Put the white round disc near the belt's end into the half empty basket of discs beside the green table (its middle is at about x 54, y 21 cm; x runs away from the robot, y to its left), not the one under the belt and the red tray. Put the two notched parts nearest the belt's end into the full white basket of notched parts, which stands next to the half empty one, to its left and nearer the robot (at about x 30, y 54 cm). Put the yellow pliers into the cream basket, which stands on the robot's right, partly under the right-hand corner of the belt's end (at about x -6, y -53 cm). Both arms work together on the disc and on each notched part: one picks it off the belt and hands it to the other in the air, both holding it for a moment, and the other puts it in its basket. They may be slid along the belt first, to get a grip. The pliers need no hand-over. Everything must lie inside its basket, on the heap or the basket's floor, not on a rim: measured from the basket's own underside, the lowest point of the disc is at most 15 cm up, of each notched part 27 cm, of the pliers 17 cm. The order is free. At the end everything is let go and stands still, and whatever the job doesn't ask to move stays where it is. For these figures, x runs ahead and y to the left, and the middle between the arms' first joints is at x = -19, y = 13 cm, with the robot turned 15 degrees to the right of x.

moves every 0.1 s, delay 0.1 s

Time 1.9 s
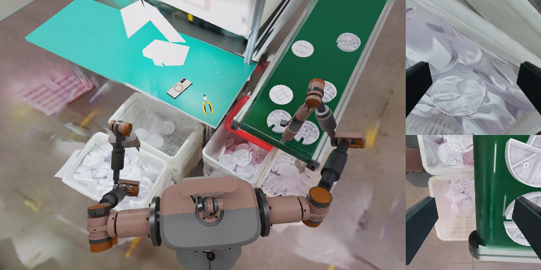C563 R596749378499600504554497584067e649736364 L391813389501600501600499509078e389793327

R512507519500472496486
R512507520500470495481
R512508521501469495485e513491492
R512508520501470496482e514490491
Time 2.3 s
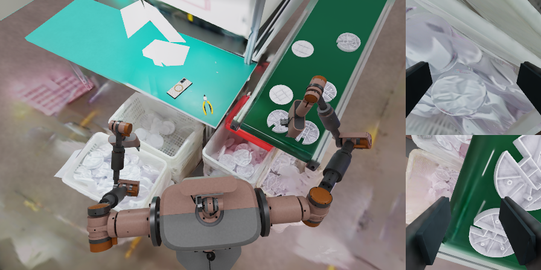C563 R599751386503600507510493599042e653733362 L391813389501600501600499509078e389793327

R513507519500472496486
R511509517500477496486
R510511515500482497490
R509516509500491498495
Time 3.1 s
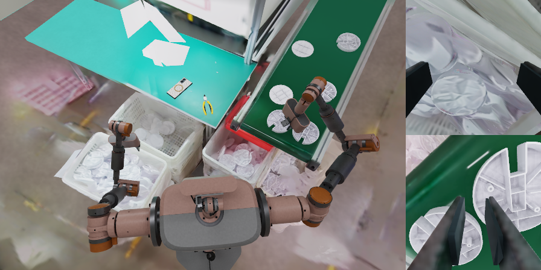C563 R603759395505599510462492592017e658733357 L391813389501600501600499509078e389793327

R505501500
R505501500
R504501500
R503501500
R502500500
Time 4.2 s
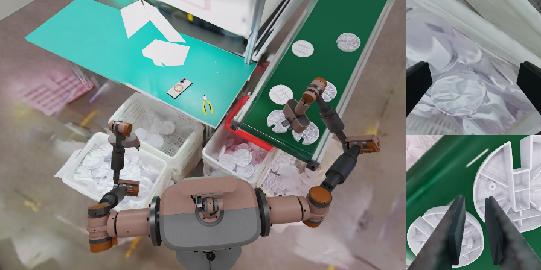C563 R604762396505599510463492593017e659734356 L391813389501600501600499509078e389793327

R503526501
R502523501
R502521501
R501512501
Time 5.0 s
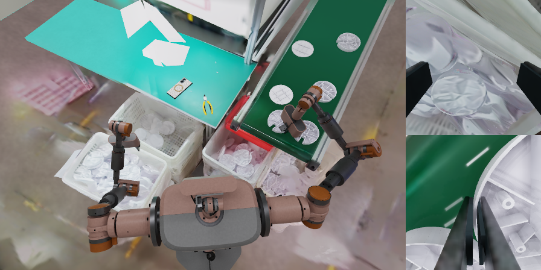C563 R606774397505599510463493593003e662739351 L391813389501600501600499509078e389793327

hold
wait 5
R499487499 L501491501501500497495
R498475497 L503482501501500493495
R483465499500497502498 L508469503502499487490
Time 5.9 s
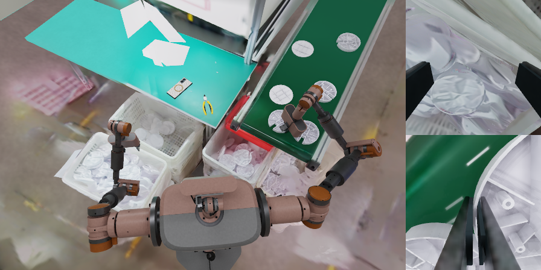C563 R606772396506599509464493593003e661738353 L391811389504600501600496509075e389792329

R469462500500495503498 L513461505503499484491
R451476503500491504498 L525454509504499479491
R439492505499488505498 L535451511504499476493
R433500505498487505498 L545455513504499475500e524481523
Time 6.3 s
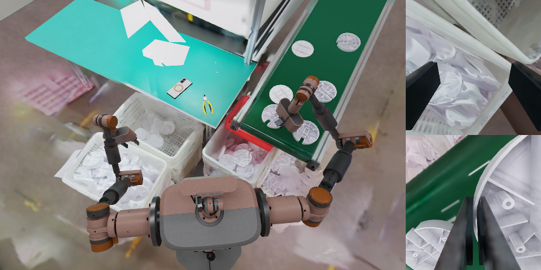C563 R592760397501600510456492589003e651735362 L399795391529596504595471510062e395786337

R433501505499487505498 L551461514504499475500e524486516
R433502505499487505498 L553465513505500476500
R433502505499487506498 L553465514505499476500
R433502505498487506498 L554464514504499475500e527494504
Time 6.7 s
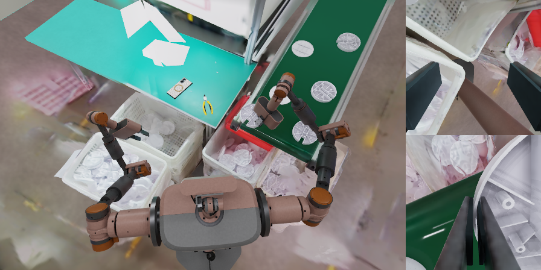C563 R565761400492599507441489580003e632737373 L419779395560580509579440510060e407780344

R433502505498487505498 L554464514504500475500e522499500
R433502504499487505498 L553466513505500476500
R433502502499488505498 L553466513504499476500
R434503499498488505498 L554470512503499478500e519510488
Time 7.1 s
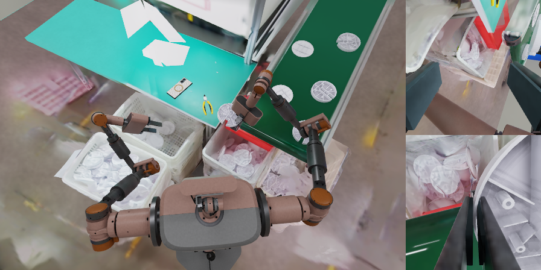C563 R539762403483599503428485568003e613737378 L441764400583554513553416507060e418779344

R433503497498488505498 L555475512503500480500e502520481
R438503494499489505498 L550487509502501486500
R443503491499489504498 L546494509501500491500
R459503492499492503498 L545500509501500494500e497515485
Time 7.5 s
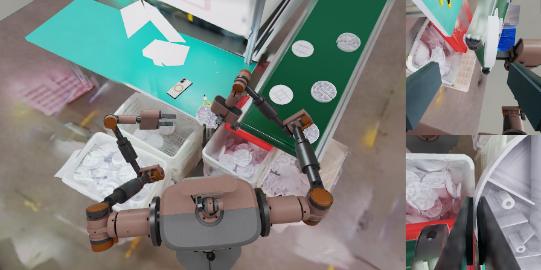C563 R513763403476597498419481555003e596736380 L462755405594531516530405505060e423783338

R471502494499495502498 L545504507501501496500e494514486
R485500496500497501498 L535508505
R495500499 L527508504
L514504502e494504496
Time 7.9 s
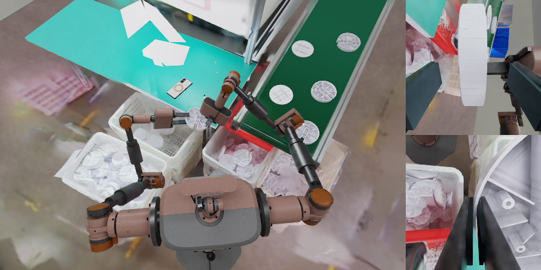C563 R502764401474596496416479550003e587735380 L478756408595526516526403504060e422787334

L505501500e491504498
hold
hold
hold
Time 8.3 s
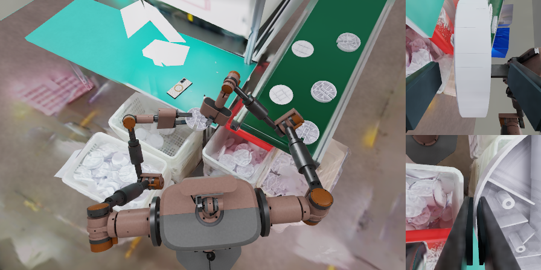C563 R502764401474596496416479549003e587735380 L480757408595526515526403504060e421788333

L498500500500500500479
L495499499500499500479
L496500499500499500460e484504499
L499500500500500500460e485503499
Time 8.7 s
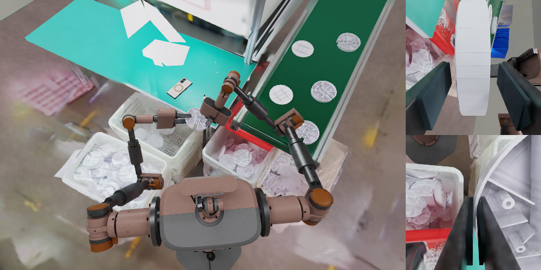C563 R502764401474596496416479549003e587735380 L480757408595526516526403504032e420789333

L500502500500501500477
L500500500500500500478
L500500499500500500478
L500500500500500500478
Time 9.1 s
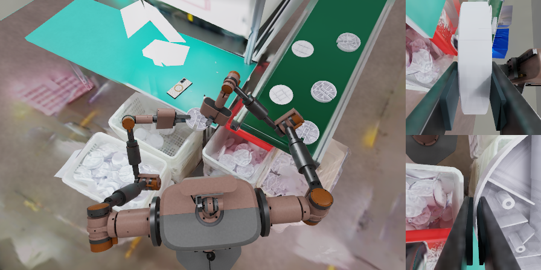C563 R502764401474596496416479550003e587735380 L479757408595526516525403504022e417789333

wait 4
R500499500500500500515
R500500500500500500515
R503488501500500500506 Le477503499
R507476501 Le469503499
R525472503500503499500 L499502499
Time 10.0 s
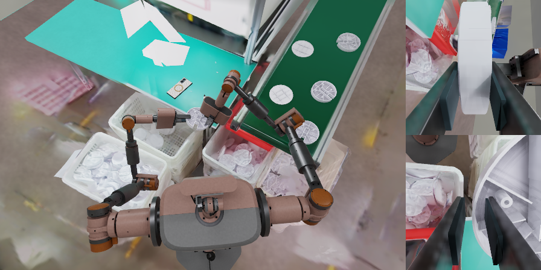C563 R503761401474596496415479549017e588734380 L479756408595525516525403504022e413790333

R542474504501505498500
R557485506501507496500 L489502498499498500490e465504495
R563495506502508496500 L477505497499496501490e452506490
R566499506502508495500 L459512494498493503490
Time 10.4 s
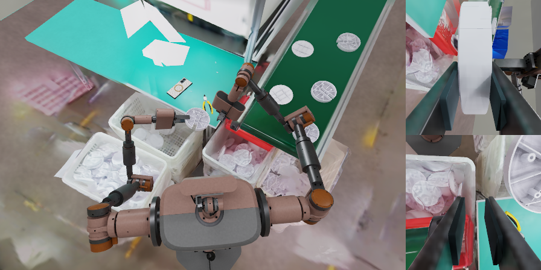C563 R521753402477597499419482555017e598730381 L476757408595526518526403505022e405791332

R567500505502508495500 L448514491498491503490
R567500505501509496500 L440516490498489503490
R567500505501509496500 L438516489497489503490
R567500505502509495500 L436516489497489504490
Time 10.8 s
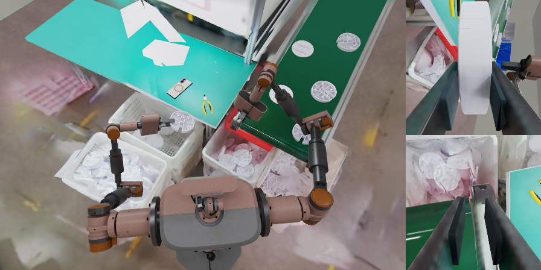C563 R547753403484599503425486564017e618731378 L455763405591530529528405511022e392795324

R567499505502509495500 L436516490497489504490
R567499505501509495500 L437515490497489504490
R567500505501509495500 L437515490497488503490
R567500505502509495500 L437515489497488503490
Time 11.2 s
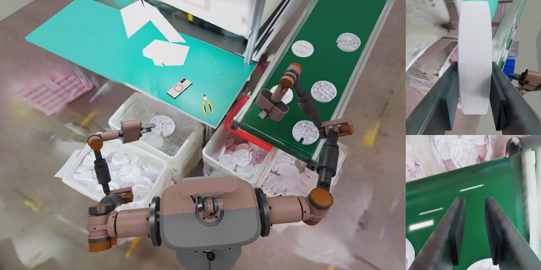C563 R574752404492599506432490573017e637730372 L429769403583537542531407520022e380798313

R568499504502509495500 L437514489497489504490
R568499504501509495500 L437513490497489504490e481500478
R568500504501510495500 L436514491497488504490e485500480
R563502504501509496500 L437513491498488503490
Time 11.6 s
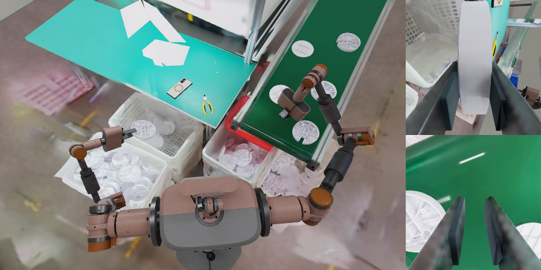C563 R601752405499600509440493580017e654728362 L402776399573543554532410530022e372799303

R559503504501508496500 L437513491498489503490
R538511503501506497500 L437513491497489503490
R520519502501503499500 L436512491497488504490
R508514501 L436511492498488504490e485495489
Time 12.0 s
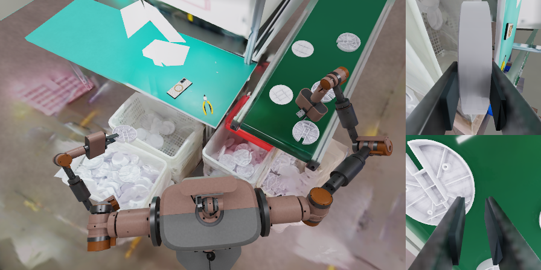C563 R621755406505599510448494585017e665727352 L376783396561548563530413538022e366798296

R502505500 L437512492498489504490e487494492
L437511493498489503490
L436510493498489503490
L442519494498490503490
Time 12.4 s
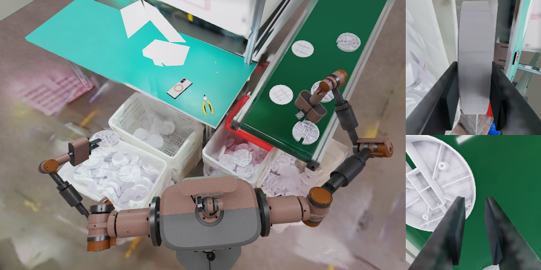C563 R622758406505599510448494585017e666728350 L350790392547554570528416546022e362797292

L447527496498491503490
L466538500499494502490
L481543504500496501490e509506496
L493547505e514508498
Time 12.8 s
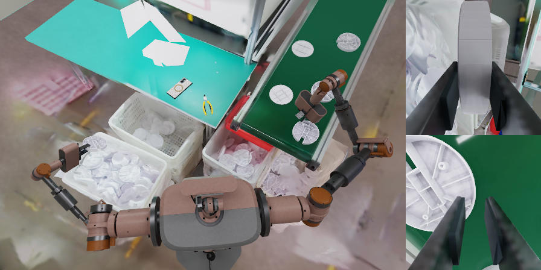C563 R622758406505599510448494585017e666728350 L332804390537557573526418551022e361797288

L499547507
L500537507
L499528506
L498519506
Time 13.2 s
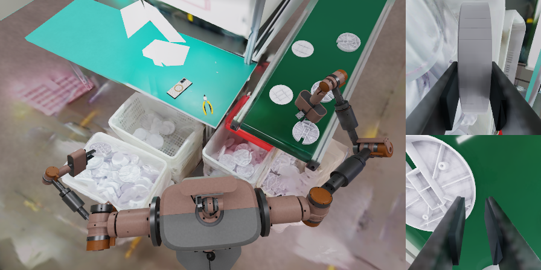C563 R622758406505599510448494585017e666728350 L332823391537557573525418552022e367800287

L498515505
L497506505
L496498504
L496494505
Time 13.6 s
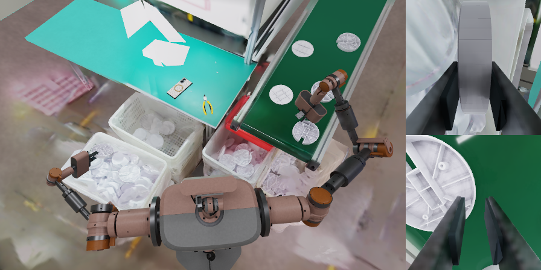C563 R622758406505599510448494585017e666728350 L332830391537557573524418552022e369801287

L496494505
L496494505
L496494505
L498496503
L499498502
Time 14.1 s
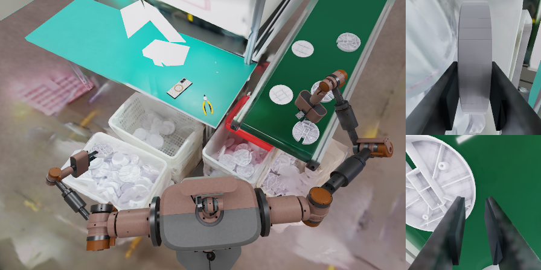C563 R622758406505599510448494585017e666728350 L332829391537557573525418552022e368801287

L499499501
hold
hold
hold
R501511502 L500500500500500500538
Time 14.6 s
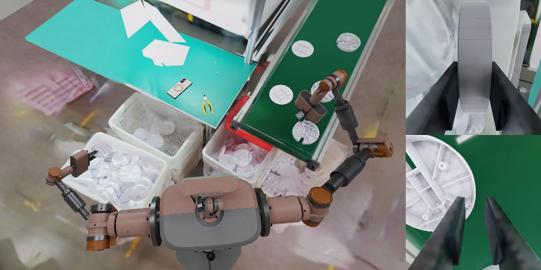C563 R622758406505599510448494585017e666729350 L332829392537557573525418551022e367801287

R501522503 L500500500500500500538
R502526502 L500500500500500500528
R502524501
R502522501 L496494492
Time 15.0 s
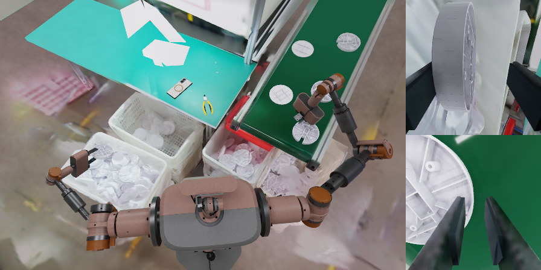C563 R622765408504599510448494585017e667731348 L332829392537557573525418551059e367801286

R501520501 L493487484
R501512501 L491479482
R501504500 L492474485
R500500500500501500483 L495459490
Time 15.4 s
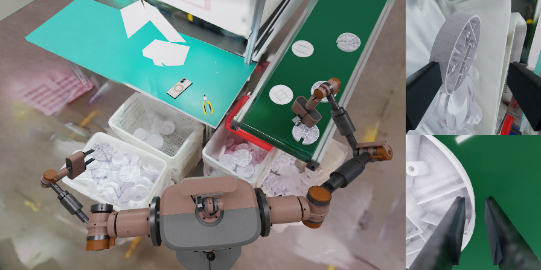C563 R622772408505599510448494585017e668734347 L329823387537557574525418551059e365800284

R500500500500500500483 L497447494
L497441497
L497441498
L498454498e485489514
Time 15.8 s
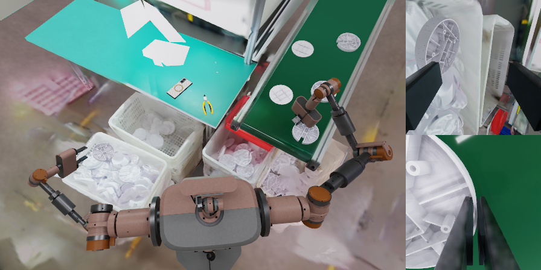C563 R622772408505599510448494585003e668734347 L328803384537557573524418552059e359796285

L498468499e490492512
L499484500
L500494500
hold
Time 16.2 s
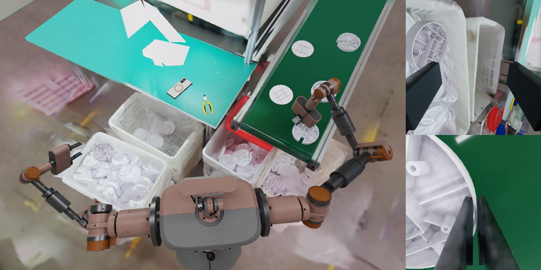C563 R622772408505599510448494585003e668733347 L327792384537557573525418551059e355794288

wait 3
R499487499 L510497502500502500500
R497474497 L521494504501504499500
R481465499499507501498 L538489508502508498500
R466463501498512502498 L549486510502510497500
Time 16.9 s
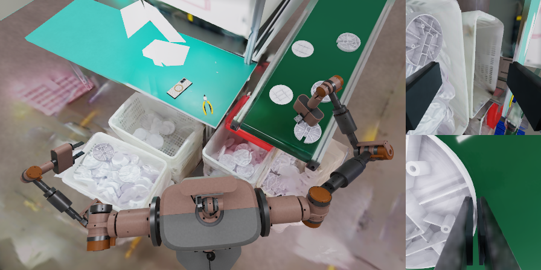C563 R622765407506599509450495586003e666732349 L333790384540556572526417550059e356794289

R447477505498516503498 L557483511503512497500
R435493507497521504498 L560482512503512497500
R430503507496523505498 L562482513503512497500e519505523
R430504507495524505498 L562482512504513497500e521505526
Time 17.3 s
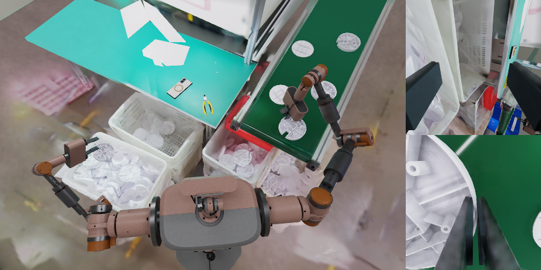C563 R601758409502600504477496597003e650731364 L356783388554552567529415543059e361796294

R430503507495524505498 L562481513504513496500
R429503507495524505498 L562481513503513496500
R429504507495524505498 L562481512503513496500
R430504507496524505498 L562481512504513496500
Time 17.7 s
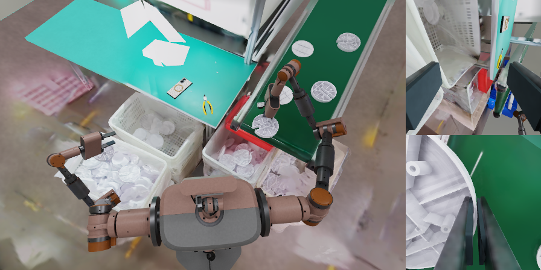C563 R573760413495600497515503599003e628735375 L381776392568546558531411534059e369797304

R430503506496524505497 L562481512504513496500
R430503506495524505498 L562481512503513496500e528498530
R430504505495523505497 L562481512503513496500e531497531
R430504504496523505497 L562481512504513496500
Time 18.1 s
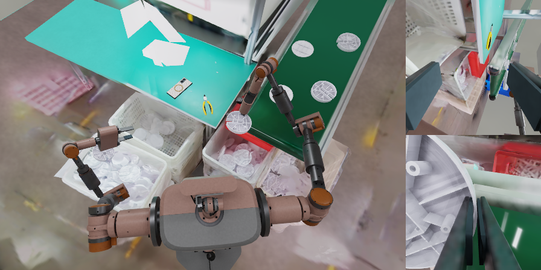C563 R546762417487599495550511586003e606736379 L406768396580539546531408524059e378797314

R430503500496523504497 L562481511504512496500
R430503496495523504497 L562481511503512496500
R438503494496520504497 L562481511503513497500
R446503492497518504497 L562481512503513497500
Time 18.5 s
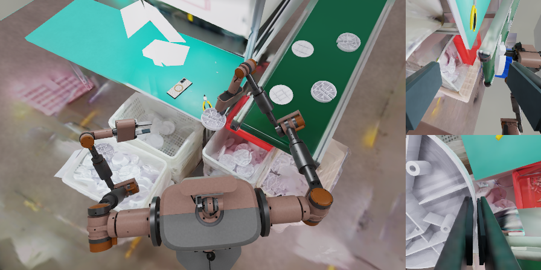C563 R518763419478598495575520563003e587736379 L432761400589533533529406515059e390795323

R462503493498513503497 L562485512503511496500
R474502494498508502497 L563488512502510497500
R487501497499504501497e498495501 L557494510501508498500e513494511
R496500499e505494502 L551497509501506498500e504497506
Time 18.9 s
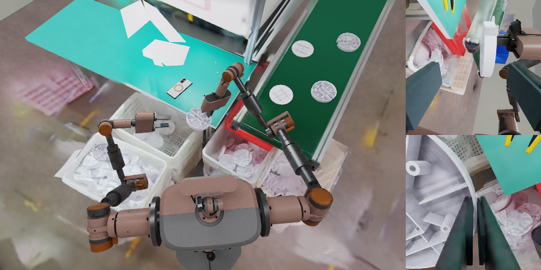C563 R503764416474596496583525549003e577737378 L457755404594527520526404507059e401791331

L545504508501503499500
L545507508501502500500
L537507506e500500501
L529507505e488500500
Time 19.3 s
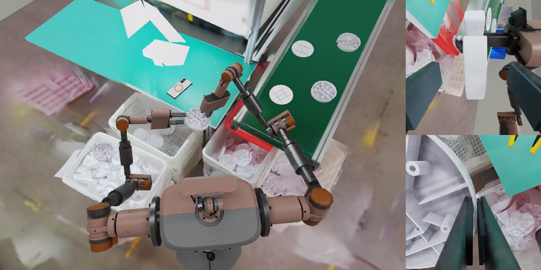C563 R502764416474596496583525549003e578736378 L475755407595526517525403504059e405790333

L514506502
Re504496502 L505503500
Re504496502
hold
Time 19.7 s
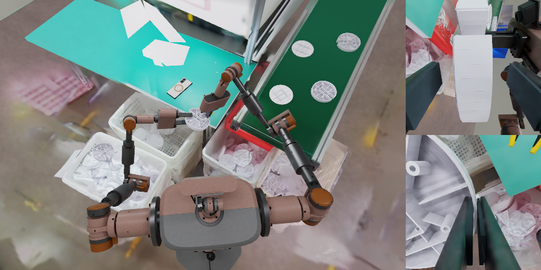C563 R502764416473596496584525549003e578735378 L481757408595526516526403504059e402790333

hold
hold
L496499499500500500480
L492499498499500500480
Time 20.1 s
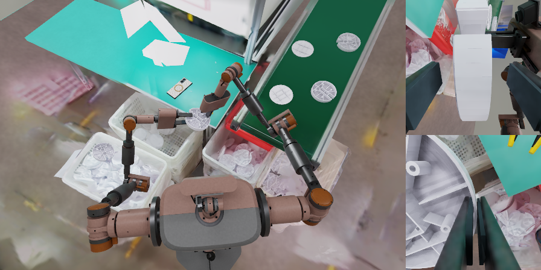C563 R502764416474596496584525549003e578735378 L481757408595526516526403504053e402790333

L494499499500500500460e485498500
L498499500500500500460e487499500
L499501500500500500476
L500500500500500500478
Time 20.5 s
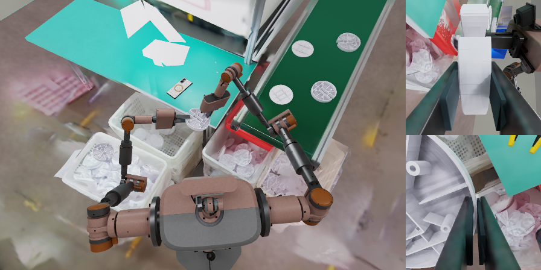C563 R502764416474596496584525549003e578735378 L479757408595525516525403504022e398790333

L500500500500500500478
L500500500500500500478
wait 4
R499500500500500500515
R500500500500500500515
R503489501500500500506 Le487498500
R506477501 Le483497501
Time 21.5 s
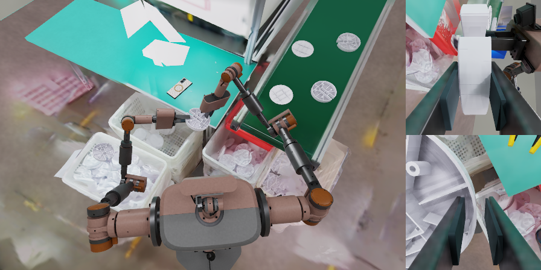C563 R502763416474596496584525549017e579734379 L479757408595525516525403505022e398790333

R521472508500504499500
R534473515501508498500
R547484523501513498509e534488507 L489503497500498500490
R554494527501516497509e541495506 L479507493499496501490e477506486
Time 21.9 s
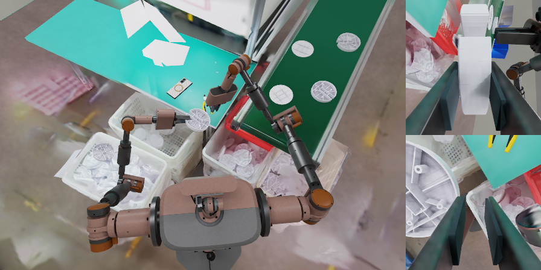C563 R513754420475597498588524541020e584729380 L478757407595526516526403505022e394790332

R559500528502517496508 L462512488498492502490e471511475
R559500528502518496505 L451516484498490503490
R558499528501518496508 L443519482498488503490
R558499528501518496506 L441519481498487504490
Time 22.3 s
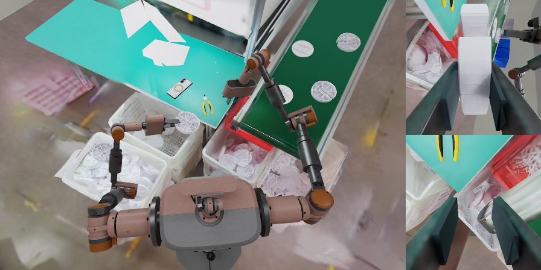C563 R536753430480598505596518519032e599727381 L462762403592529527527404510022e384794323

R558499528502518496507 L439520480498487504490
R559500528502518496506 L440520479498487503490e481512454
R559499527501518496508 L439519480498487503490e486510455
R559499527501518496506 L440518480498487503490
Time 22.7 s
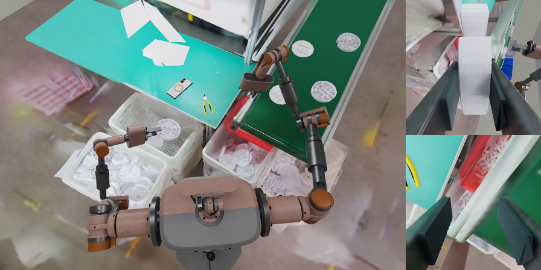C563 R559753441489599511599512494044e611725381 L436770396584534543529406518022e378800307

R559499528501518496508 L440519480497487504490
R558499528501518496506 L441518480497486503490
R558499527501518497507 L442514482499485502490e611486569
R558499526502518497506 L445511484499484500490e543488533
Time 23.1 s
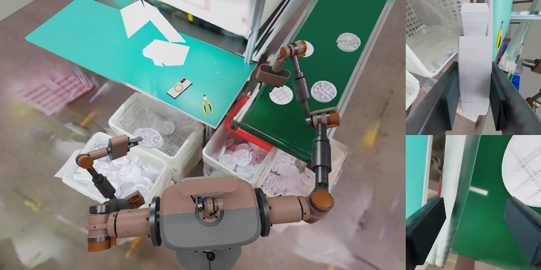C563 R580752450496599514596508472053e618721380 L413780389574543553533410527022e396804305

R559499526501518496508 L441511485499485501490
R558498526501517496506 L438514483498486503490
R551500524501515497506 L437516482498487504490e467508476
R545503521501513497500 L436516482499487504490e469507476
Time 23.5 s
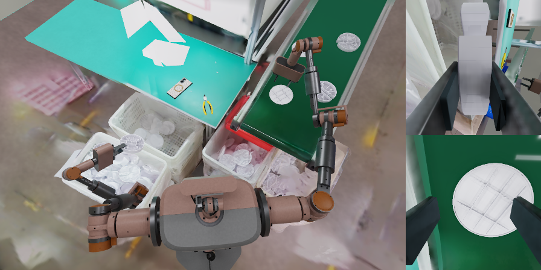C563 R607752462506599516584504447066e622714379 L387786381559546566528411536021e404802311

R528511513500508498500 L442524485499488503490
R513518507500504499500 L448531487499489503490
R504513503 L466541493499493502490
R502504500 L481547499499496501490
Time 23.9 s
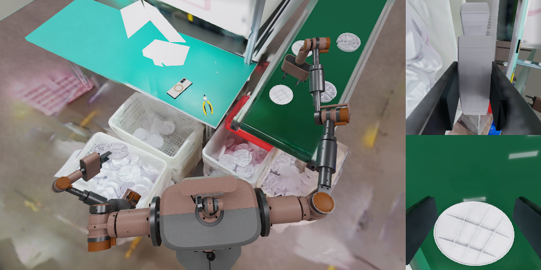C563 R618757467510598515578502438069e622710379 L366798376546549574526413542022e398805301

L494550503
L498550505
L500540505
L500530504
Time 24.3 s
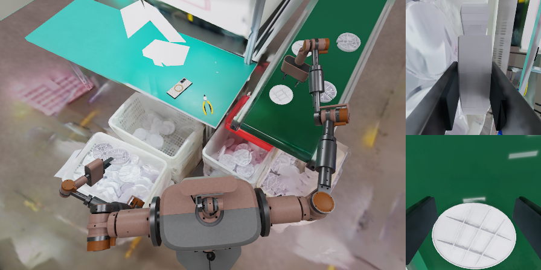C563 R618758467510598515578502438069e622711379 L363819376544550574525414544022e403807294

L498521504
L498517503
L497508503
L497502503
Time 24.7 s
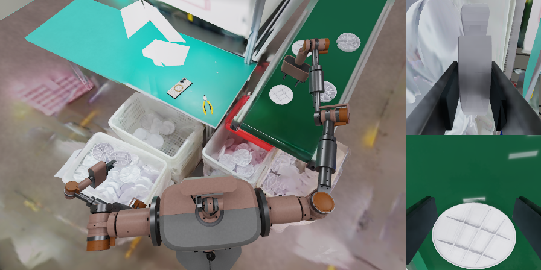C563 R618758467510598515578502438069e622711379 L363828376544550575524413544022e405808291

L499499503
L499498503
L498498503
L499499503
L499499503
L498498503
L498498503
L499499503
L499499503
L498498503
L499498503
R500512501 L499498503501501501539
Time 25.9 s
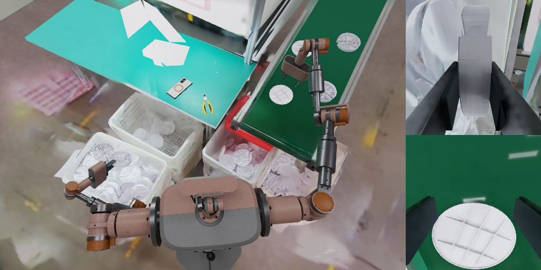C563 R618758467510598515578502438069e622711379 L363828376543550575524413544021e405808291

R499523502 L499499503501501501539
R500527502 L498498503501500501527
R501524502 L497497502
R497515496 L493492494e491501490
